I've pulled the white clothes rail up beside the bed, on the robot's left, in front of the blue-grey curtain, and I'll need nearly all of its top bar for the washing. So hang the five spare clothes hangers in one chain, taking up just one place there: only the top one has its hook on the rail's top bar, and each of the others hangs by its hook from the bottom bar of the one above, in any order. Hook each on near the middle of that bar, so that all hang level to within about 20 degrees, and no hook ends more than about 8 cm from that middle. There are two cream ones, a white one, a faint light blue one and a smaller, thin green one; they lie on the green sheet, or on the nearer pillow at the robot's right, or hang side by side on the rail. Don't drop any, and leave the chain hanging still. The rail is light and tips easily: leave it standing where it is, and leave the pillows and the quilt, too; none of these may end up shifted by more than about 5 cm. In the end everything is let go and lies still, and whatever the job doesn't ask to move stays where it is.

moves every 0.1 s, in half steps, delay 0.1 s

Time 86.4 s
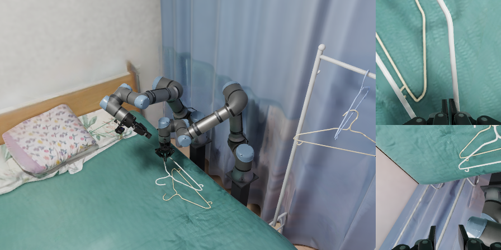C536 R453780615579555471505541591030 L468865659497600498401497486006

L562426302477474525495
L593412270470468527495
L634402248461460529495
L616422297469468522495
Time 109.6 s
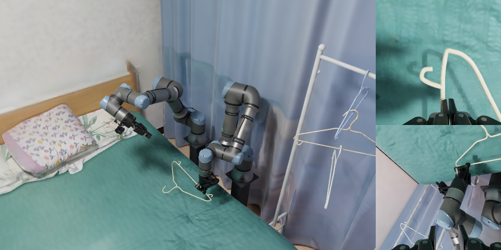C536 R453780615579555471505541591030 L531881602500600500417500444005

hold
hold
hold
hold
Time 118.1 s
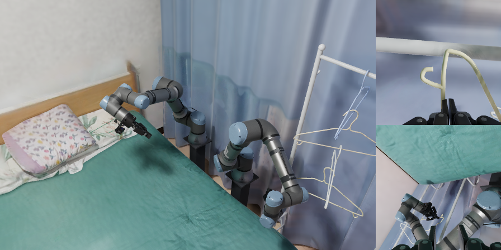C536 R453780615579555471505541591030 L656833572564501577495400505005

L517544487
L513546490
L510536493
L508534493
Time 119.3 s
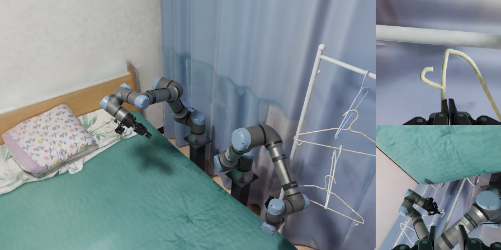C536 R453780615579555471505541591030 L659844569564501577495400506005

L501508498500502500525
L501506498500502500525
L500504500500502500525
L500502500500502500525
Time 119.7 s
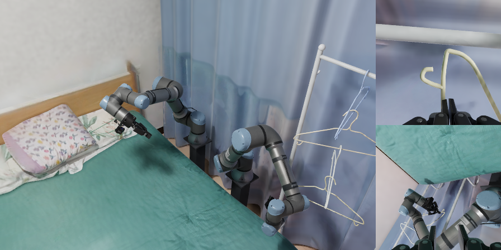C536 R453780615579555471505541591030 L660844569564501577495400506009

L500502500500500500518
hold
hold
hold
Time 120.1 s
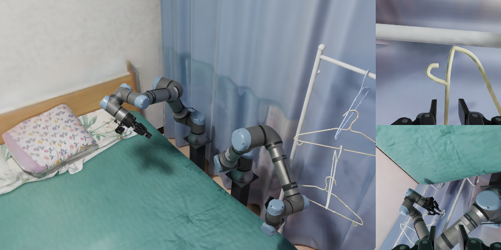C536 R453780615579555471505541591030 L660845569564501577495400506030

hold
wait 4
L496500495
L493500492
L490500487
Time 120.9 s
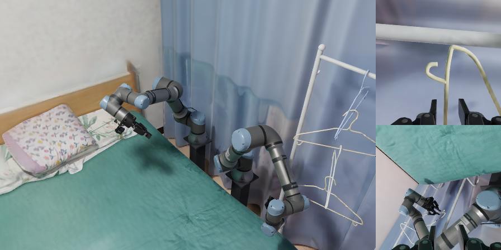C536 R453780615579555471505541591030 L660845569564501577495400506030

L488500486
L488500486
L488500486
L490498487
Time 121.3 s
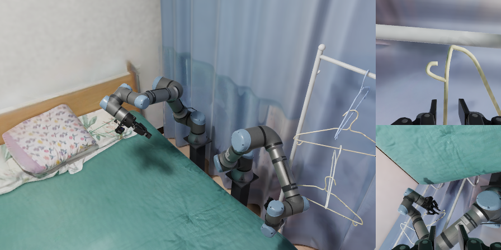C536 R453780615579555471505541591030 L658845568564501577495400506030

L490498487
L491500488
L492500491
L492500491
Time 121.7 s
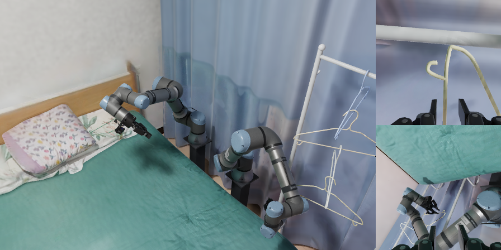C536 R453780615579555471505541591030 L657845566564501577495400506030

L493500492
L493500492
L493500492
L493500492
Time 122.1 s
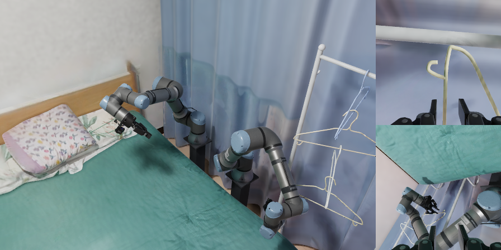C536 R453780615579555471505541591030 L657845565564501577495400506030

L495500494
L495500494
L495500494
L495500494
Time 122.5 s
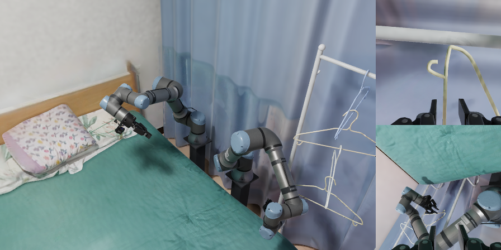C536 R453780615579555471505541591030 L656845564564501577495400506030

L493500492
L495500494
L495500496
L497500498
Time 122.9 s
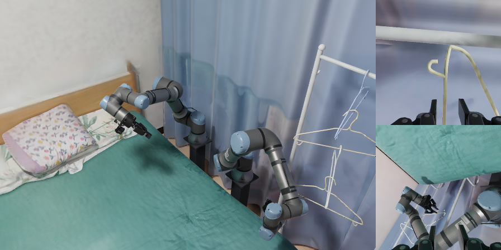C536 R453780615579555471505541591030 L655845564564501577495400506030

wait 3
R493504502499500502500
R472514511494500505500
R438530524486500512500
R393552543477502521500
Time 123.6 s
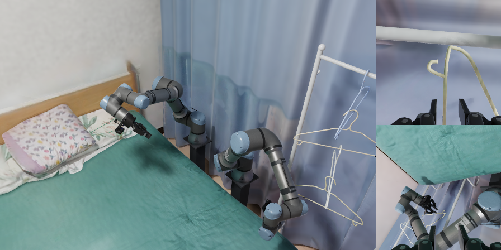C536 R452781616578555471504542591030 L655845563564501577495400506030

R348572567470500530500
R307592596463500540500
R272610627459500549500
R316590608467500541500
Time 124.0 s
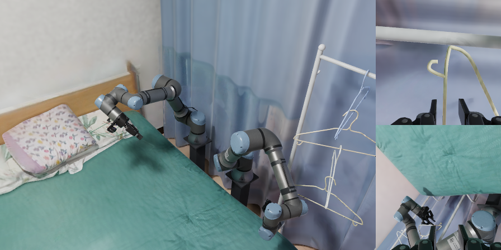C536 R436789623572560464499552585030 L655845563564501577495400506030

R297602636466498549500
R279614670466498557500
R322592642473498547500
R299608684473496557500
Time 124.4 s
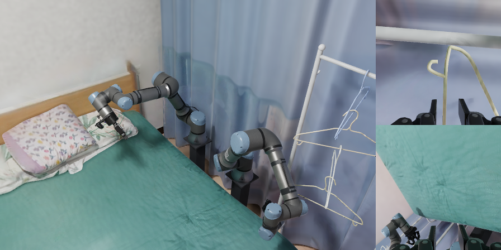C536 R411801638559567455488563577030 L655845563564501577495400506030

R352580642482498541500
R330598690481496553500
R372574649487496540500
R346596705485494554500
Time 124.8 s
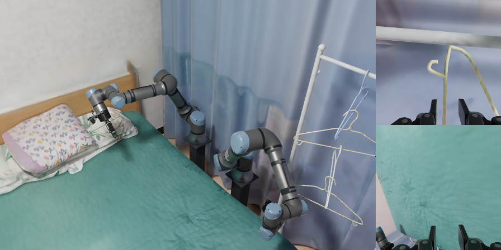C536 R390813658546573449473566570030 L655845563564501577495400506030

R385574662491496543500
R363596722492494554500
R399574674496496542500
R383592735498494553500
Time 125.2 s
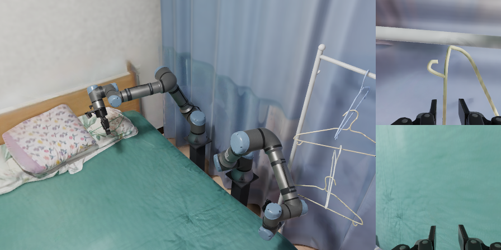C536 R374823680532578446459563567030 L655845563564501577495400506030

R413570685499496542500
R404588745504494552500
R431568690503494540500
R427584747508492550500
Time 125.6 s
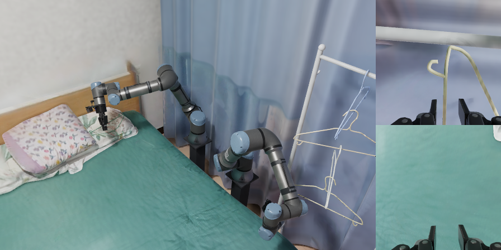C536 R362833704517582446446554565030 L655845563564501577495400506030

R450564692507494538500
R451578745513494547500
R461586785519492551500
R471570737516494542500
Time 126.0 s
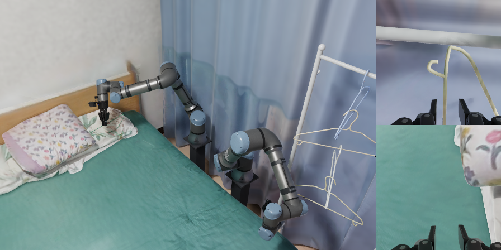C536 R354843731503586449436541565030 L655845563564501577495400506030

R485574765521492545500
R502574773525492543500
R507556716519494534500
R519558723523494532500
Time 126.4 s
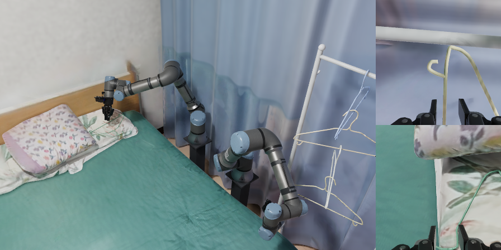C536 R351852762488589456428523565030 L655845563564501577495400506030

R527552712525494531500
R536550703524494528500
R537542679524496525500
R532532638519496519500
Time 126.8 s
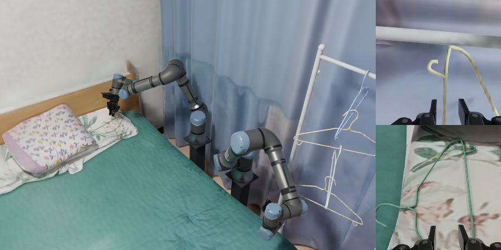C536 R354859788477591464424507565030 L655845563564501577495400506030

R522520591513498512500
R514510552508498506500
R507504528
R505500514
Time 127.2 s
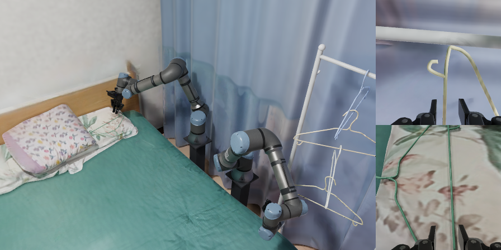C536 R357862801472591470423498564030 L655845563564501577495400506030

R502500507
R502500504
hold
hold
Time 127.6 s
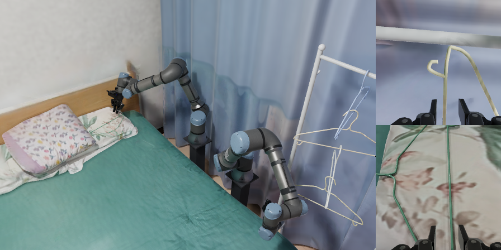C536 R357862802472591470423498564030 L655845563564501577495400506030

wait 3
R495510496502500501494
R491522496502500501494
R486530492503500502494
R484538491
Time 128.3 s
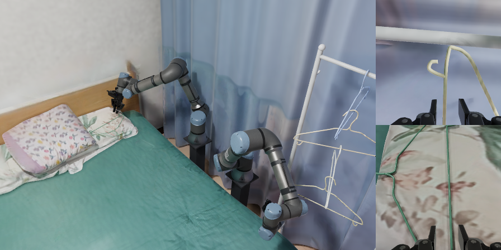C536 R357862802472591471423497564029 L655845563564501577495400506030

R484542491
R486540492504500501500
R486538492
R489536492
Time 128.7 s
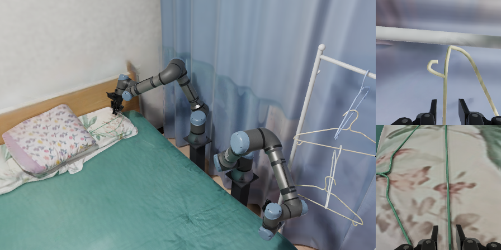C536 R355867802471591472423495564024 L655845563564501577495400506030

R489534492503500502500
R490530493
R492524494
R494522495
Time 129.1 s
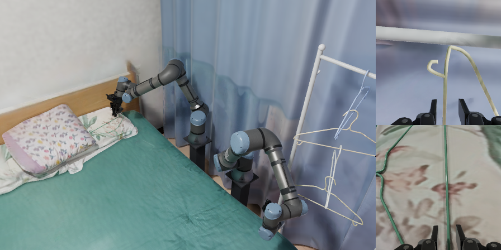C536 R354870801470592473423494564024 L655845563564501577495400506030

R495522496
R496522495
R498522496
R498520496
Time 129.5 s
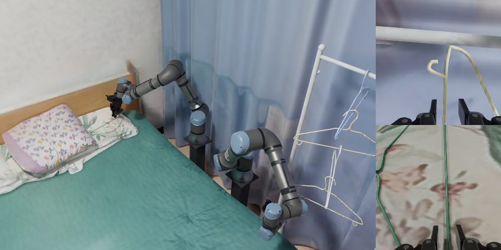C536 R354872801470591473423493564024 L655845563564501577495400506030

R498518496
R498518496
R498516496
R498516496
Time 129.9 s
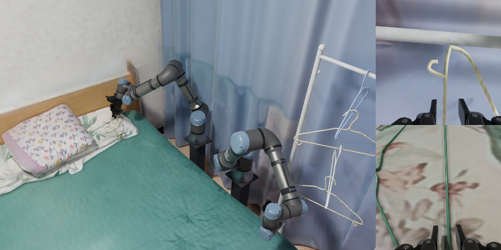C536 R353873800470591473423493564024 L655845563564501577495400506030

R498516496
R498514496
R498514496
R500514497
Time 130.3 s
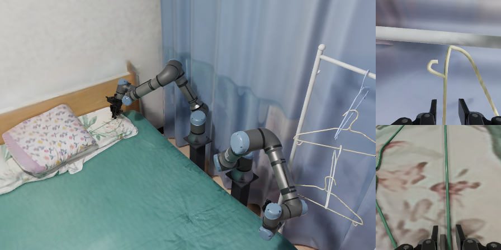C536 R353875800470591473423493564024 L655845563564501577495400506030

R500514497
R500514497
R500514497
R498514496
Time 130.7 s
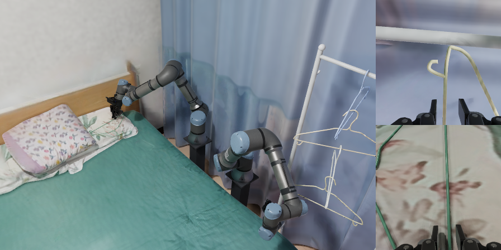C536 R353876800470591473423493564025 L655845563564501577495400506030

R498514496
R497514498
R498512499
R498510499
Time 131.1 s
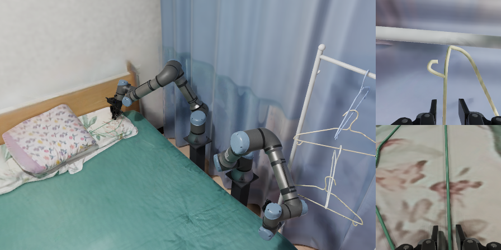C536 R353877800470591473423493564025 L655845563564501577495400506030

R500508497
R500506497
R500506497
R500506497
R500504497
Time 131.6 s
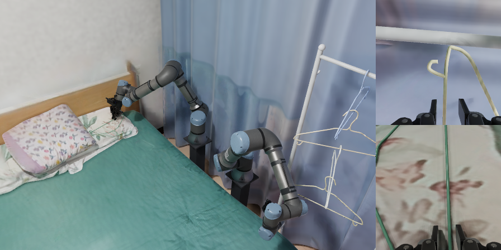C536 R353877800470592473423493564025 L655845563564501577495400506030

hold
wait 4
R500500503
R500502503
R500502503500500500476
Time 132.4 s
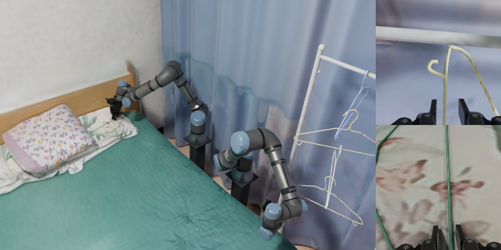C536 R353878799470592473423493564025 L655845563564501577495400506030

R500502503500500500476
R500502500500500500476
hold
R500500500500500500483
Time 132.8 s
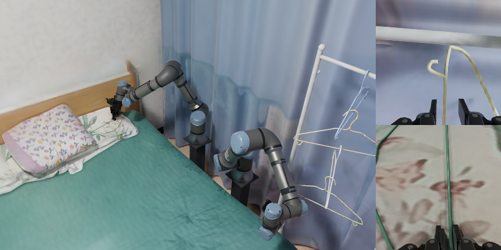C536 R353878800470592473423493564011 L655845563564501577495400506030

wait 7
R500488500
R500476500
R500464500
R499452502
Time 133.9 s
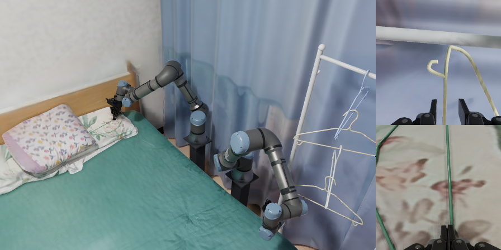C536 R353878799471592473423494564005 L655845563564501577495400506030

R497446500
R497444500
R497442500
R497444500
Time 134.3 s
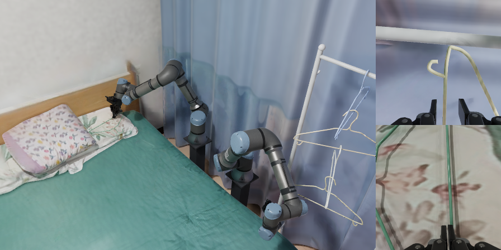C536 R353873800471592473423494564005 L655845563564501577495400506030

R497444500
R497444500
R497444500
R497444500
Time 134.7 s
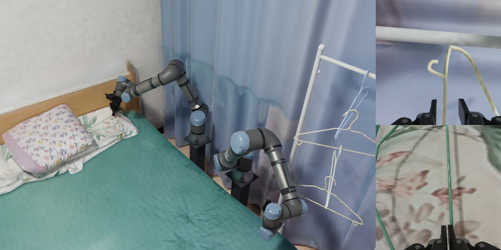C536 R353867800471592473423494564005 L655845563564501577495400506030

R497442500
R497442500
R497442500
R497444500
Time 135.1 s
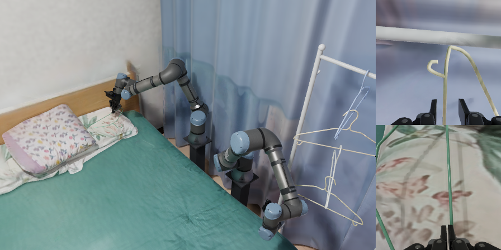C536 R353861800471592473423494564005 L655845563564501577495400506030

R497444500
R497444500
R497444500
R497444500
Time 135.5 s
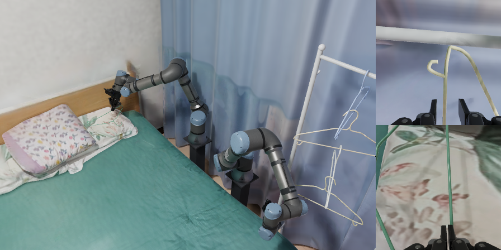C536 R353855800471592473423494564005 L655845563564501577495400506030

R497442500
R499442502
R499442502
R499444502
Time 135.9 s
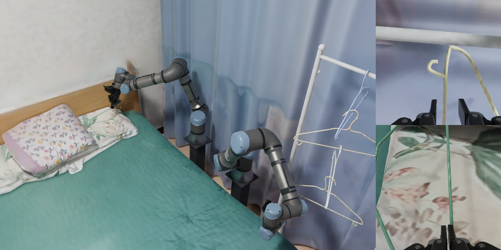C536 R353849800471592473423494564005 L655845563564501577495400506030

R498444499
R498444499
R498444499
R498444499
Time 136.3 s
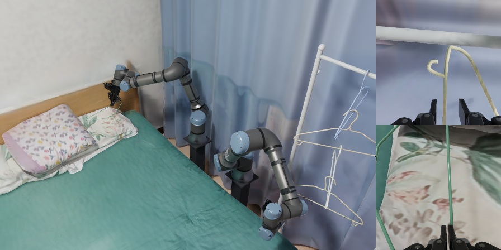C536 R353843800471592473423494564005 L655845563564501577495400506030

R498442499
R498442499
R498442499
R498444499
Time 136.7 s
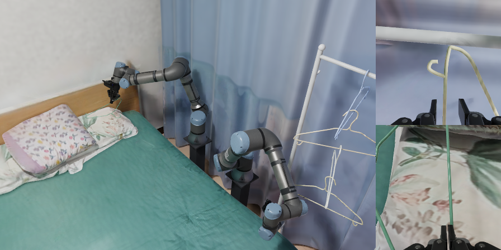C536 R353837800471592473423494564005 L655845563564501577495400506030

R498444499
R498444499
R498444499
R498444499
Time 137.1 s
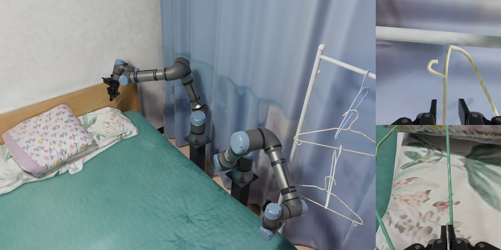C536 R353832800471592473423494564005 L655845563564501577495400506030

R498442499
R498442499
R498442499
R498444499
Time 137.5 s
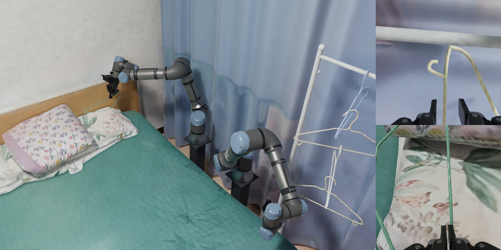C536 R353826800471592473423494564005 L655845563564501577495400506030

R500444500
R500444500
R500444500
R498442499
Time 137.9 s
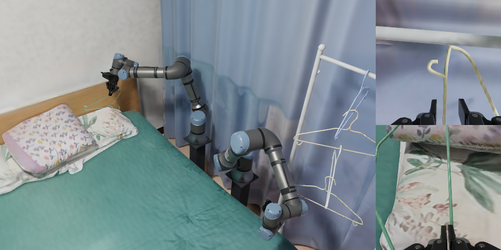C536 R353820800471592473423494564005 L655845563564501577495400506030

R498442499
R498442499
R500442500
R500444500
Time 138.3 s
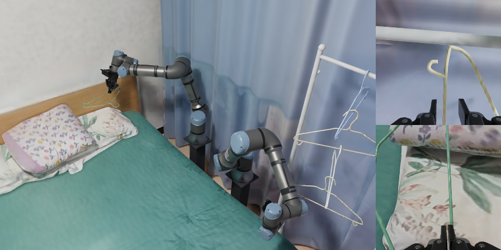C536 R353814800471592473423494564005 L655845563564501577495400506030

R500456500
R500468500
R500480500
R500486500
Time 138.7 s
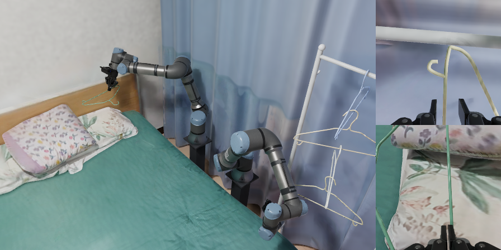C536 R353809800471592473423494564005 L655845563564501577495400506030

R500490500
R500494500
hold
hold
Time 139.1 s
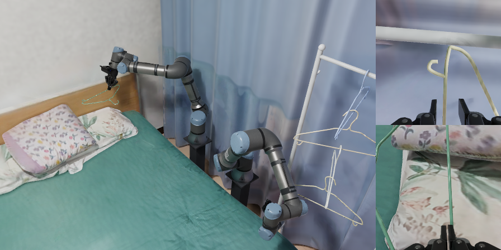C536 R353807800470592473423494564005 L655845563564501577495400506030

hold
hold
hold
R500504500
R500504500
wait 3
R504502481500500497495
R514508431494494491495
R536514355485488479495
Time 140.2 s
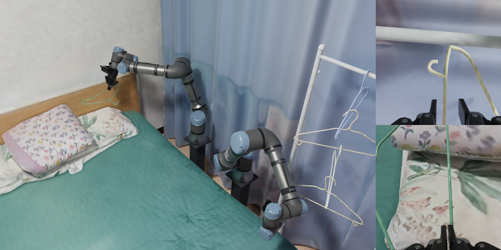C536 R353808799470592473423494564005 L655845563564501577495400506030

R568518264478480466495
R563514290480482470495
R603516230475476459495
R585512294481482469495
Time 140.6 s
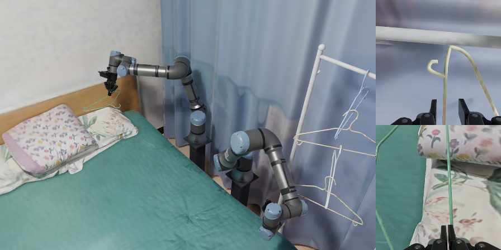C536 R358810778482592465419506559005 L655845563564501577495400506030

R635512234479476455495
R610508295485482464495
R671506236482476447495
R638504296487482458495
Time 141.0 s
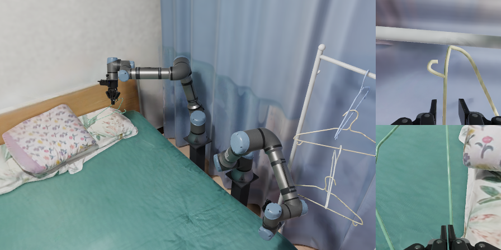C536 R371812749500590456417524550005 L655845563564501577495400506030

R707500248487476440495
R667498308492482454495
R736490272495476436495
R689490329497480450495
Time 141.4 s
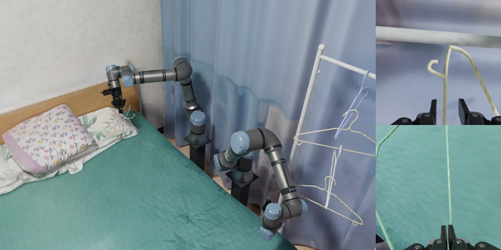C536 R392812722523585452420544541005 L655845563564501577495400506030

R757482304503476435495
R700484357504482451495
R764476345512478437495
R705480388510482453495
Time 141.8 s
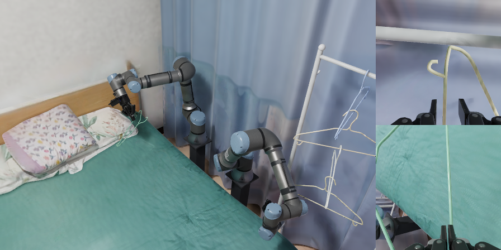C536 R418811700546577455430562534005 L655845563564501577495400506030

R759472386518478439495
R700478419515484454495
R744470422523480445495
R768464434531478441495
